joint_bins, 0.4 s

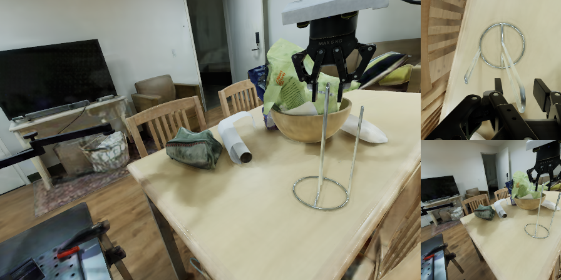R joints -14 32 -2 -85 1 117 -31, 679 -197 256, 0 0 -100, -24 97 0, 42. Camera 237 -379 396, 52 74 -43, 76 -63 -16

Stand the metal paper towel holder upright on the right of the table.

128 128 128 127 128 130 128 120
